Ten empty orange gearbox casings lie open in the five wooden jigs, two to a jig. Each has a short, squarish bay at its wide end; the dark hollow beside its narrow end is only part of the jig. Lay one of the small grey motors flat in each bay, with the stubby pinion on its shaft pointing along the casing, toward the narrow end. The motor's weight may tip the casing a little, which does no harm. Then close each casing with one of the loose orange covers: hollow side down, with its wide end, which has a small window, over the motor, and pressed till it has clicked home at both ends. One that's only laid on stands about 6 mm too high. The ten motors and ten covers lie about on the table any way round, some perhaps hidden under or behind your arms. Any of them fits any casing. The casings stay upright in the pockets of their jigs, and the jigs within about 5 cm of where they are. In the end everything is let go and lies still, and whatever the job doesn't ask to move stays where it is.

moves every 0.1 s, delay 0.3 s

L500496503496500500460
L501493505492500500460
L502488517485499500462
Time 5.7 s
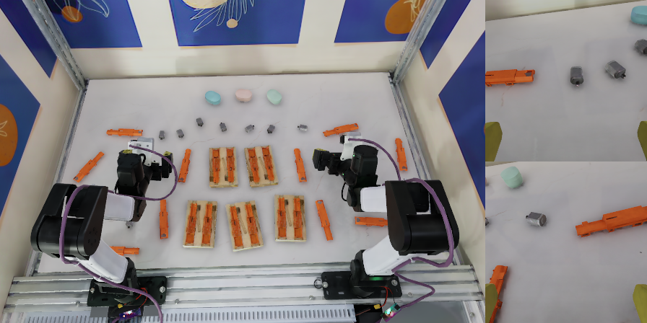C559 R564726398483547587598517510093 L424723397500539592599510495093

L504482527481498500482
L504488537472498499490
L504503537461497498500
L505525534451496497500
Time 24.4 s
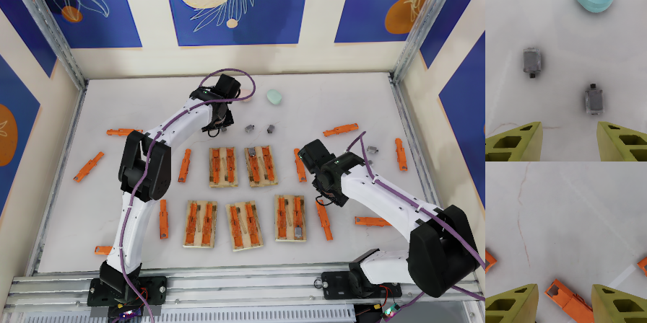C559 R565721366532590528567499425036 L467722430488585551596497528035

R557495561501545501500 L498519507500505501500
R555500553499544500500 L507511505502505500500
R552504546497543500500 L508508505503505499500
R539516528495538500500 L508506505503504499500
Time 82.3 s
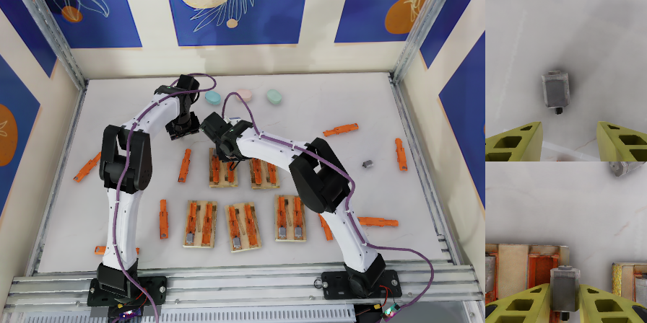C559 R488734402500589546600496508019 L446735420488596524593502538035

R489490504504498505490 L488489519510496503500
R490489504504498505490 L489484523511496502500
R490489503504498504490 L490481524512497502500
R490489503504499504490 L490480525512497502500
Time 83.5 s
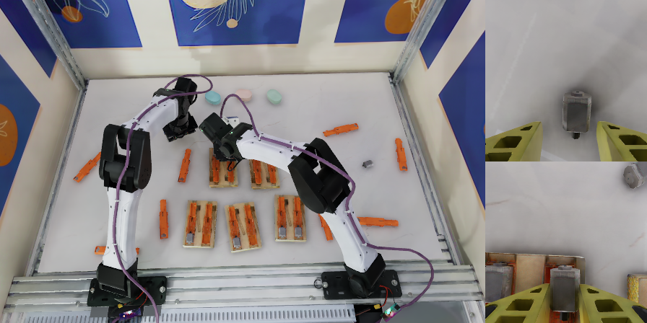C559 R485733403496587549600500509019 L442736423483594528589502545035

R500498502 L502493501
R500499502 L502493500
L502494500
R500498502 L502494499
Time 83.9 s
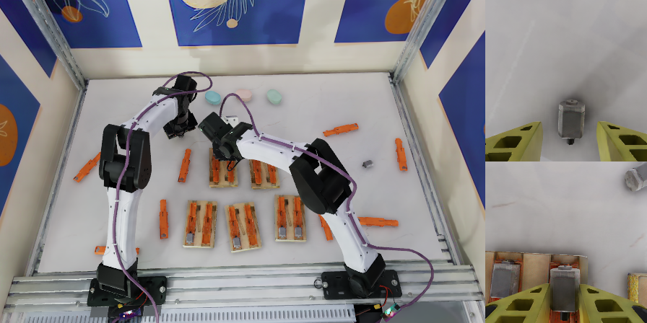C559 R485733403495587550600500509019 L442735424483594530589501545035

R500499501 L502495499
R500498501 L502495499
L501496499
L501498499
hold
L501502498
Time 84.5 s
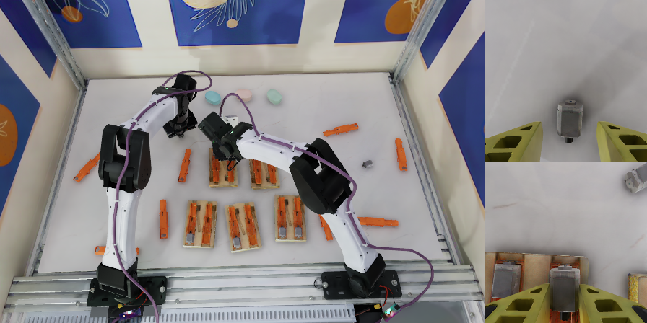C559 R485732403495586550600500509019 L442734424484594531589500545035

L500502498
L500502498
L500502498
L501502498
L501502498
L500502498
L500502499
R501503500499501500490 L500506499
R501505500499502501490 L501509499
R500506499499503501490 L500512499
R500507499499503501490 L500514499
R500508499499503501490 L500517499
R501510499499503500490 L501518500
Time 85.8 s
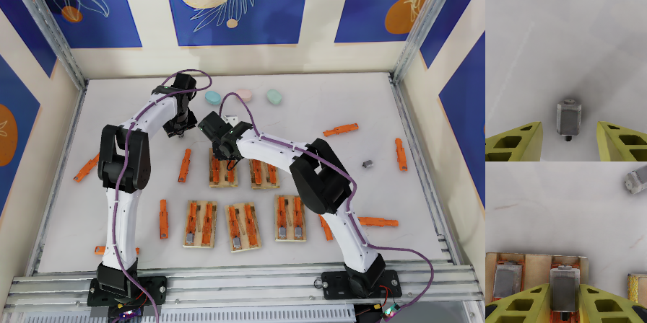C559 R485732403495586550600500509019 L442733425484594531589500545035

R501511499 L501519501
R501512499 L501518501
R501511499 L501516501
R501511499 L501515501
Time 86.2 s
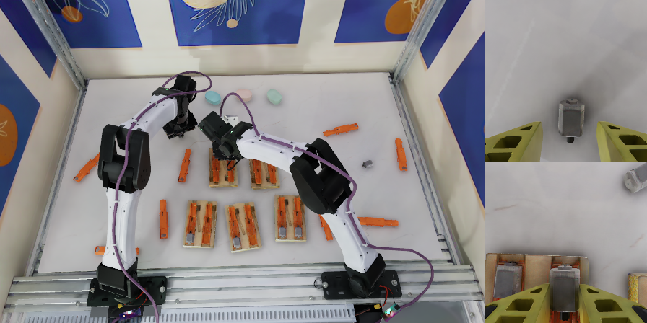C559 R485732403495586550600501508019 L442735424484594531589501545035

R501511499 L501514501
R501511499 L501514500
R501511499 L500513500
R501511499 L500512499
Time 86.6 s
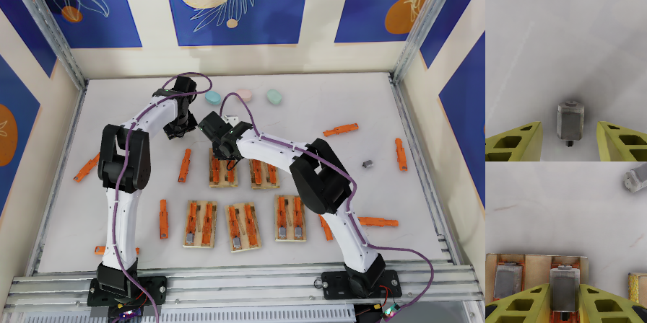C559 R485732403495586550600501508019 L442736424484593532589500545035

R501511499 L500510499
R501511499 L500510499
R501510499 L499510498
R501510499 L499508498
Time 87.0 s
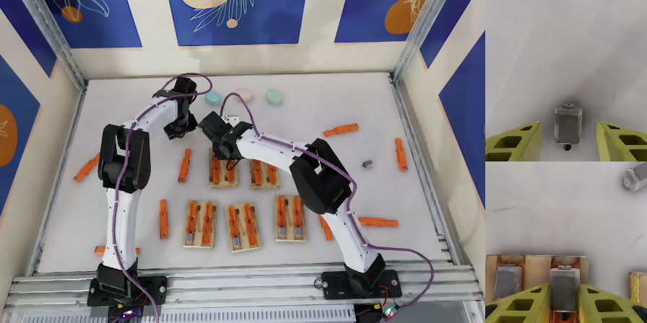C559 R485732403495586550600502506019 L442736425484593533589499545035

R502507499 L500504498
R501503499
hold
hold
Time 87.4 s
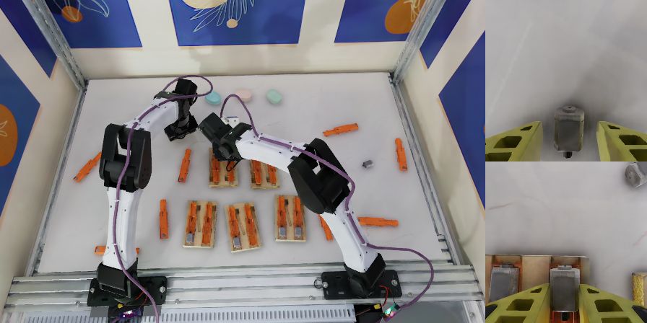C559 R485734403496587549600501506019 L442739424484594531589500545035

hold
R499500500500500500490
R497501500500501501490
R497501500
R497501500
R497499500
R497499500
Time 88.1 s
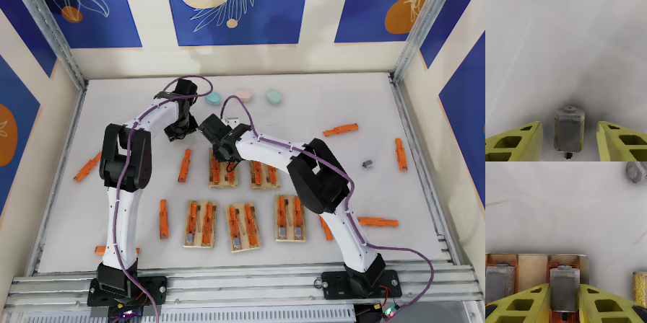C559 R485735403496587549600501506019 L442739424484594531589500545035

R498499500
R498499500
R498499500
R498499500
R498499500
hold
R498499500
R498499500
R498499500
R498499500500499501519 L499500500500500500474
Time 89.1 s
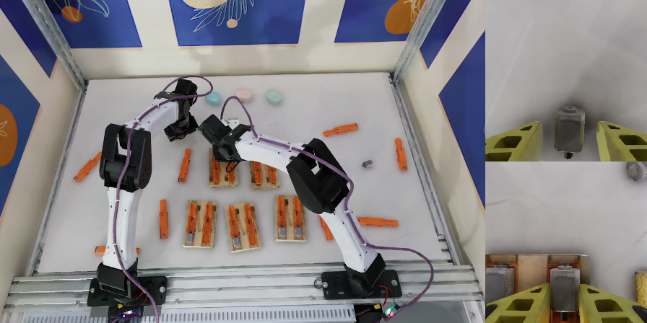C559 R485735403496587549600502505019 L442739424484594531589500545035

R498499501500499501519 L499500500500500500474
R499499500500499501514 L500500500500500500486
L500499500500501500491
L500499500500501500491
L500499500500500500491
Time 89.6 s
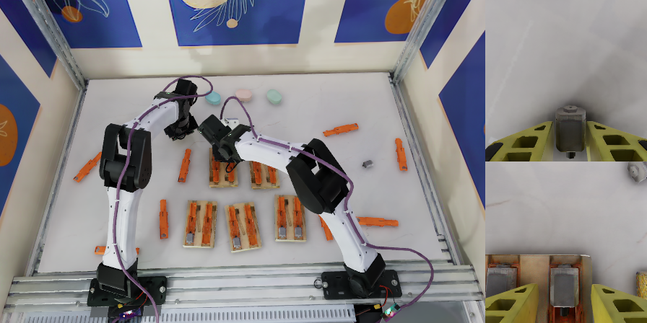C559 R485735403496587550600502505036 L442739424484594531589500545019

R500494500
R500489501501500502500
R500479501 L500493500
R500469501 L500486500
R508453500500505501500 L500473501500502500490
R516441499500510501500 L501459501501504500490
R543445494499517500500 L507445497502519500490
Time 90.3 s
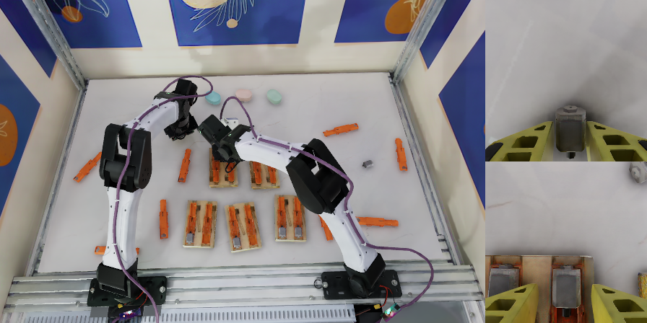C559 R484734403495586550600502505036 L442739424484594531589500545019

R568453491499524499500 L512435490502534499490
R589463488499529498500 L523437471502549499490
R603475491498532497500 L533445456503559499490
R606484490498533497500 L540465444502565500490
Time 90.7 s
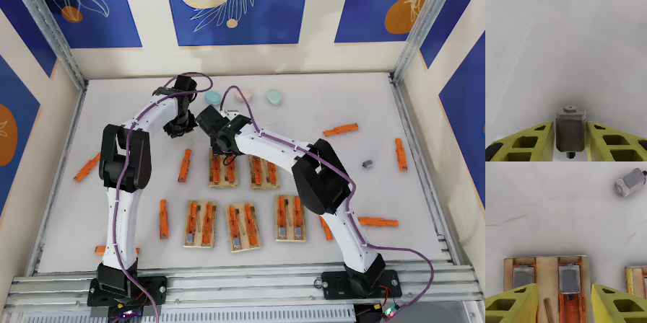C559 R486725403497587549600505499036 L443734423486595529592502538019

R603488489498533497500 L549478445503568499490
R599487487499532498500 L555485448505570497490
R597486486500532498500 L556484450506571495490
R597486485499532498500 L554481451508571494490
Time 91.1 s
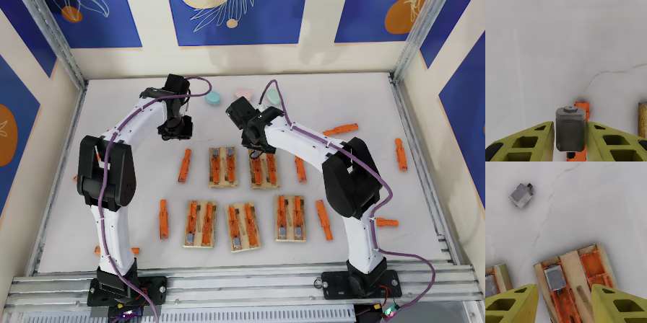C559 R517720401513589544594504466036 L450721405503596527598502480019

R597486483499531497500 L554479451508570493490
R596488482498531497500 L553481446507570493490
R596489479497530497500 L551484442506570494490
R594490478497530497500 L548486436504570494490
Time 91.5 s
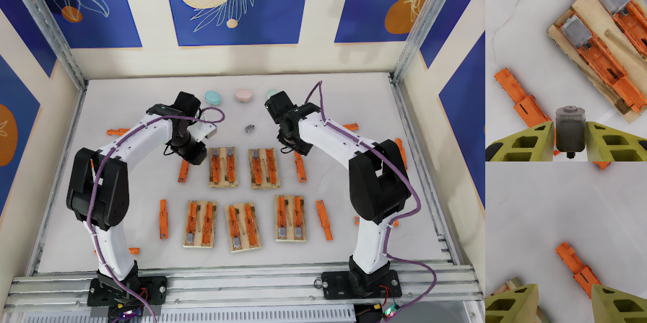C559 R545719400524590537578504438036 L465721387521597516564499424019

R593492476497529498500 L545487432502570495490
R583502475496527498500 L543487430501569495490
R574511475496525499500 L542487429501569495490
R550522478496521499500 L542487431500568495490
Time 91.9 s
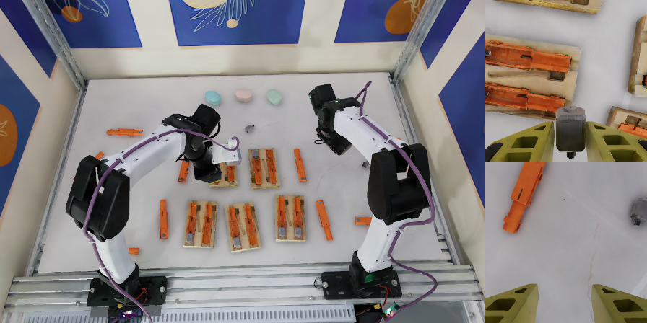C559 R574719399534590526555504416036 L481720370529596501502500400019

R531532483497518499500 L542487433499567495490
R515534488497512499500 L538498438498563496490
R509531490498508499500 L531509440496560498490
R508521492499505498500 L519519454496552499490
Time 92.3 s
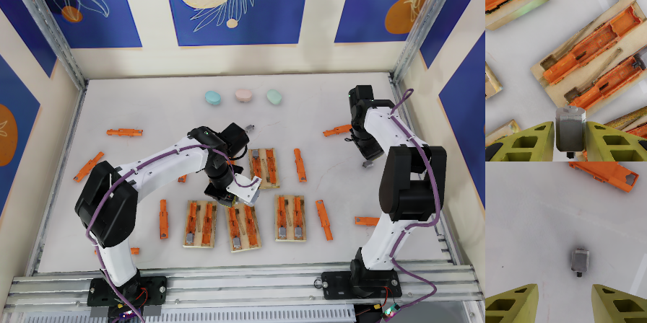C559 R593724395539591515533502406036 L495718349526595484438503421019

R507514494500504498500 L512523468496545499490
R506512494499503498500 L505521482496530499490
R507511491498503498500 L503517490497518498490
R507509490497503498500 L503512493497510498490
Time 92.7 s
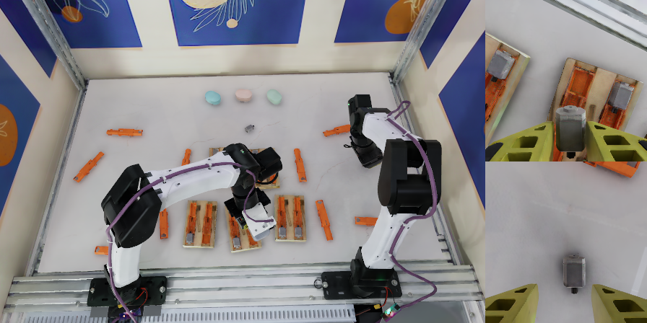C559 R593732394538591513530502404036 L504725334513595472406502465019

R507506489497503498500 L503512493497506498490
R506505489497503498500 L503512493497505499490
R507504488496502498500 L503512493497504499490
R507504488496502498500 L504509493497503499490
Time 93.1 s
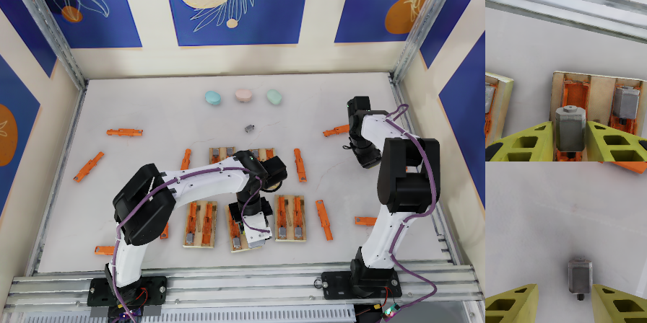C559 R594734395539591514529503404036 L503729333509595471403503477019

R507504487496502498500 L503506493497503499490
R506503489496502498500 L503505493497503499490
R506501492498502498500 L503505493497503500490
R505499495 L502504492497502500490
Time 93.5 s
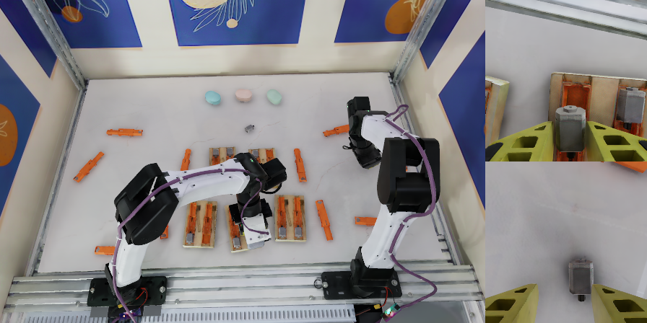C559 R593734394539591514529502404036 L504731333509595471403503478019

R503500495 L502504492497502500490
R501499497 L502503493497502499490
R500499498 L502502495497501499490
R500499498 L501501497
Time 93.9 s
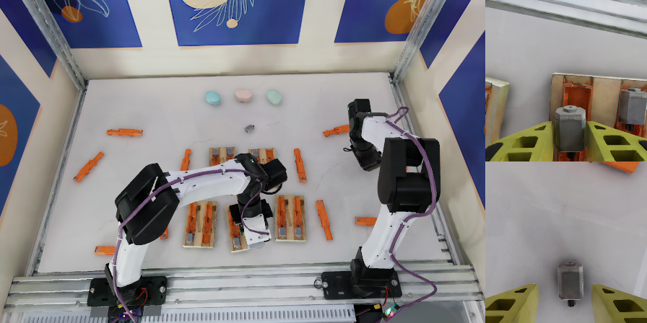C559 R595735393540591512527501404036 L504731333509595470402503479019

R500499498
hold
hold
hold
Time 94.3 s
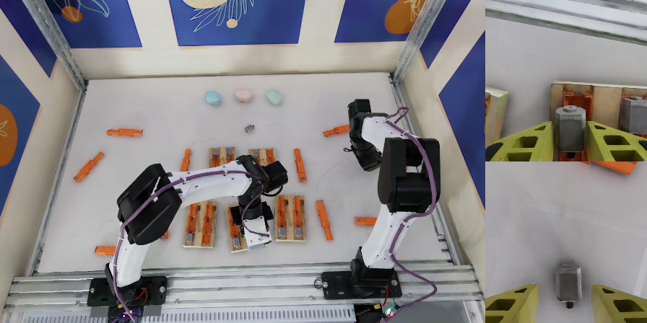C559 R595735393540591512527501404036 L504732332509594468402503480019

hold
hold
hold
R499498501
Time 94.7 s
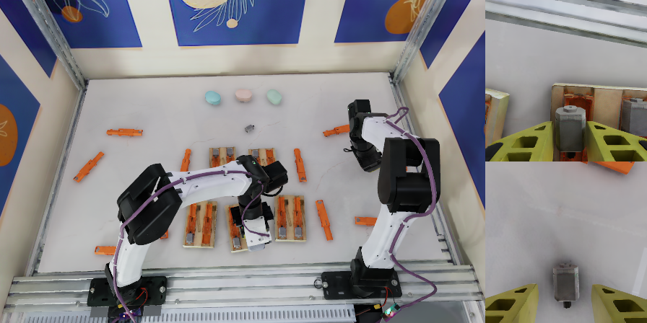C559 R595735392540591511527500404036 L504732331509594467402503480019

R500502501 L498501499500502500490
R500505501 L497503498500504501490
R501508501 L497504497500505501490
R501508503 L497504497500504501490
R501509505 L497506497499503501490
R500510507 L496507497499502502490
R500511508 L497507498
R500509509 L499505499
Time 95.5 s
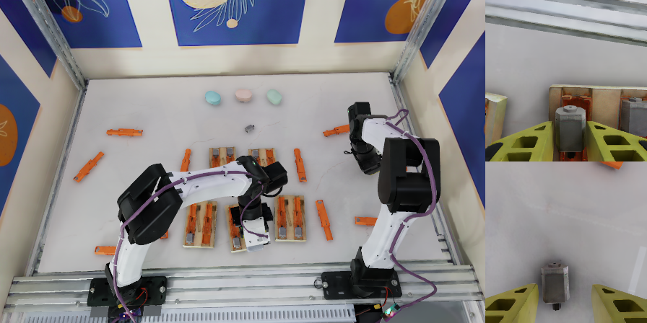C559 R595737390540591509527498404036 L504733331508594467401503483019

R500507509 L499503499
R500507508 L500502499
R500507507
R500507507
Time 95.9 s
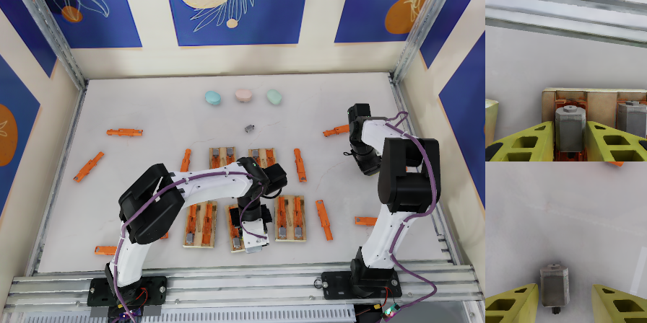C559 R595737391540591510527499404036 L503734331507594466401502484019

R500508506
R500507505
R499504504
R499501503
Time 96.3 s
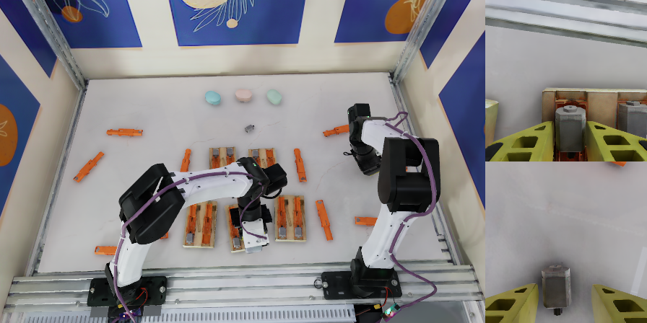C559 R595738391540591510527499404036 L503734330507594466401502484019

hold
hold
hold
R499500500499499500473 L499500501500500501518
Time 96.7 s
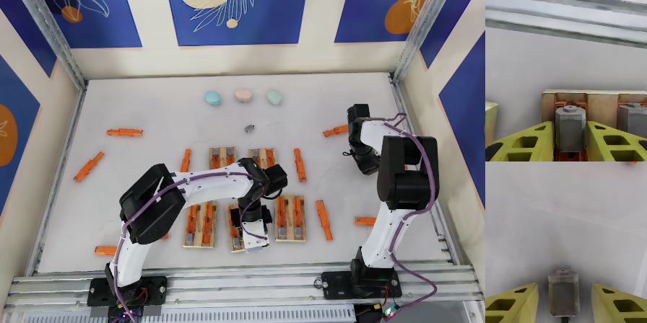C559 R595739392541591512527500404036 L503734330507594466401502485019

R499500500499500500473 L499500501500500501518
R500500500500500500486 L500500501500500501513
R500499500500500500492
R500499500500500500492
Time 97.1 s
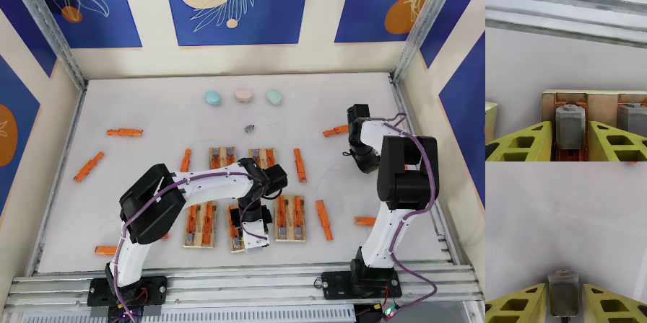C559 R595739392541591511527500404019 L503735330507594466401501485035

R499499500500500500492 L500498501
R500500500 L501493502501500498500
L502487502502500497500
R500493500 L502476502502500497500
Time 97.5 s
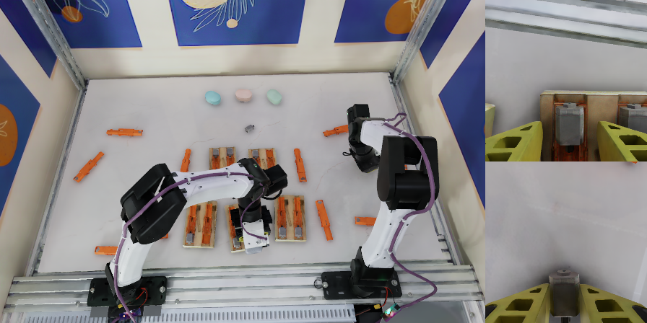C559 R595739392541591511527500404019 L503735330506594466401501485035

R499486500 L502465502502500497500
R500473500 L502456516501490496500
R500460501 L499451528499480496500
R500456501 L496458550497465496500
R500456499 L494465570495454495500
R500465497 L495475580494447493500
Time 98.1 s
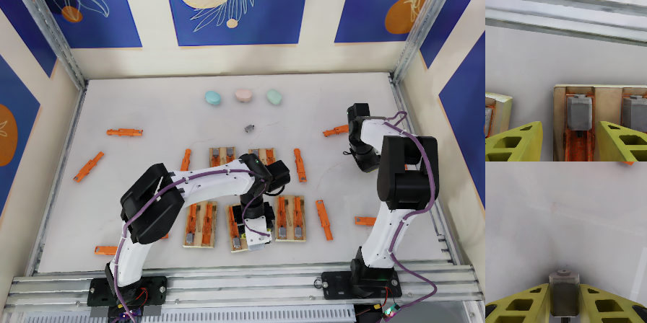C559 R595738392540591510527499404019 L505730332508594467402503483036

R500474497 L498483582493445493500
R500480497 L503493583493444492500
R500482498 L509497588494443490500
R500481500503500500490 L510496592497442488500
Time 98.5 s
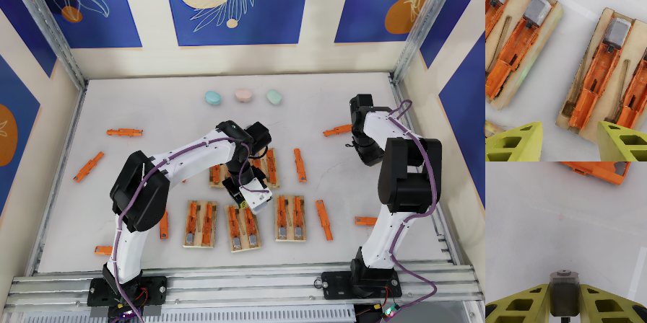C559 R596731393540591509527498404019 L502721355526593473418507443036

R500481501503500500490 L511492597500441486500
R500483502503500500490 L511489601502441486500
R500488502 L510488604504440486500
R500496500 L507490604506442487500
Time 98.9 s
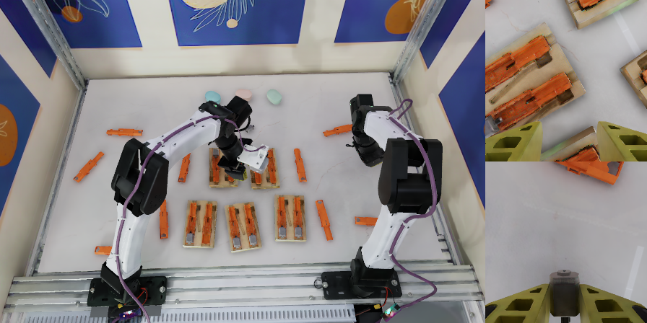C559 R596730392540591508527497404019 L501723381541590488460505408036

L503493601508443489500
L500500588509449491500
L499506576509454492500
L497508554509467493500
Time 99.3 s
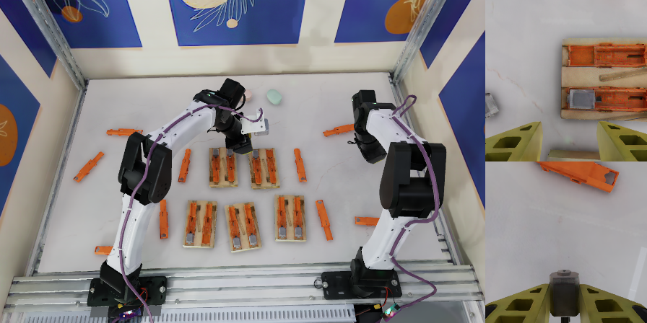C559 R596726392541591511527500404019 L502724410547587515520507402036

L498507541509477494500
L499501531510486494500
L499502525509490495500
L499503521507493496500
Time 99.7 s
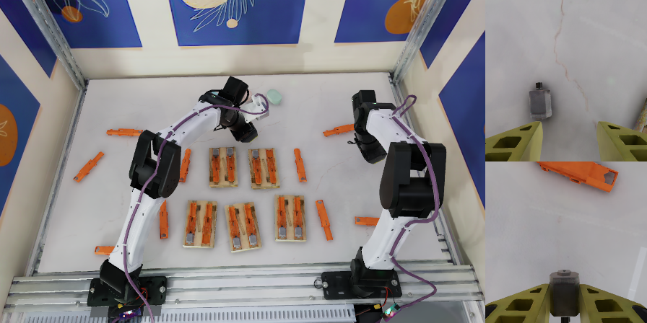C559 R596726392541591511527500404019 L502731422541586532550508414036

L499501520507494496500
L499498519507494496500
L499497518507495497500
L498496517506495497500
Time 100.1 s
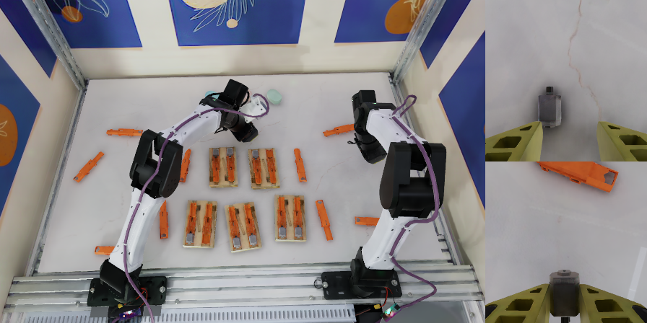C559 R596726392541591511527500404019 L502733424541585534553509416036

L498495518506495497500
L498495518506495497500
L498495518506495497500
L498495516506495497500
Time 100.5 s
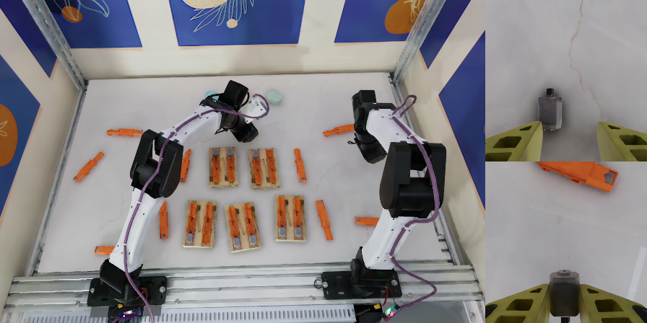C559 R596726392541591511527500404019 L502734424541584535553509416036

L498496514505496498500
L499497509504498499500
L500498505
hold
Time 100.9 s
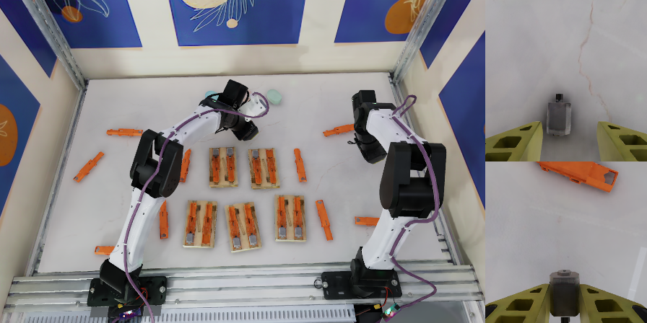C559 R596726392541591511527500404019 L502733427541582539557511418036

hold
L500501498
L500501498
hold
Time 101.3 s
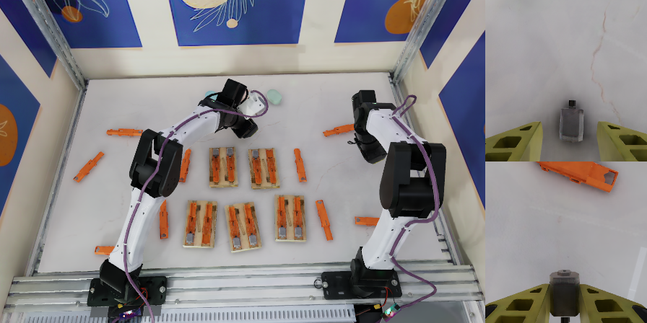C559 R596726392541591511527500404019 L502732429542581542558512419036

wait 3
L500502499
L500504500
L500506500
L500507501
L500510501
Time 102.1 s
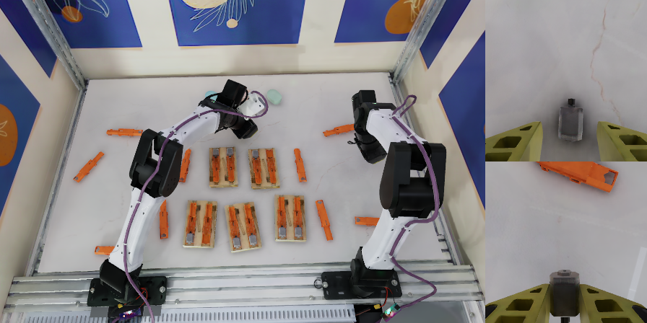C559 R596726392541591511527500404019 L501733429541581541557512419036

L500511502
L500509502
L500509502
L500509502
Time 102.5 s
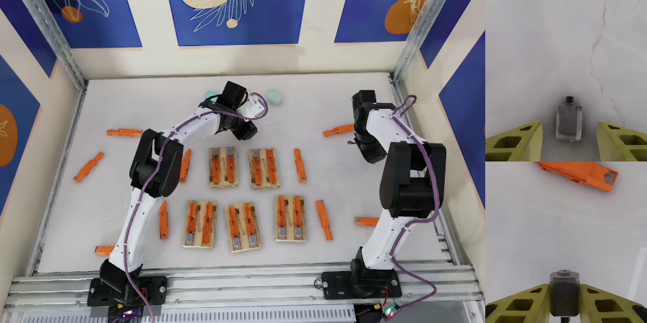C559 R596726392541591511527500404019 L501735428541581541557512419036

L501508502
L500506502
L500504502
L500502502
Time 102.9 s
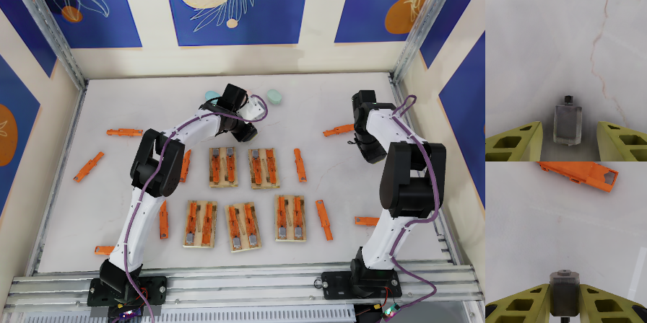C559 R596726392540591511527499404019 L501737428541581541557512419036

L500502502
L500502501
L500502501
hold
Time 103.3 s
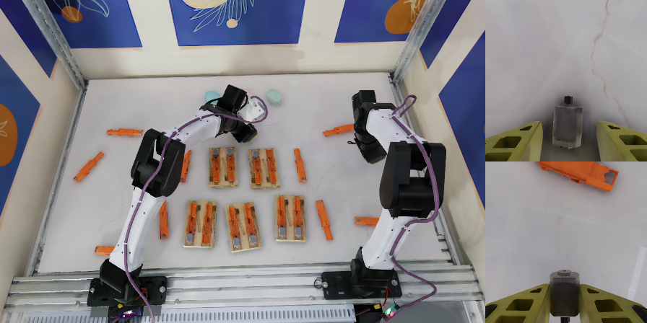C559 R596726392540591511527499404019 L501738429541581541557512419036

hold
hold
hold
hold
